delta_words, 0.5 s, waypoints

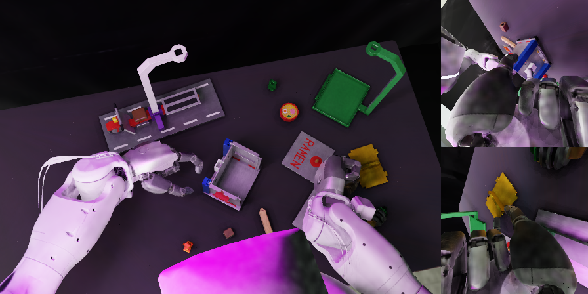R 326 1034 262, 79 50 35, 32 15 -94, 24, tips -48 -77 199, -46 -108 198, -28 -77 98, -6 -78 91, 12 -85 82. L -64 974 223, 65 72 -26, 36 2 93, 38, tips -49 74 197, -48 120 197, -26 79 99, -6 81 93, 13 87 83. Camera 1059, 0 96 30, 100 0 0

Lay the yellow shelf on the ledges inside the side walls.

R right 18 down 14 away 9 tipaway 0 close 15t504493497i502507497 L right 0 tipaway 0 open 3t500501500i500499500
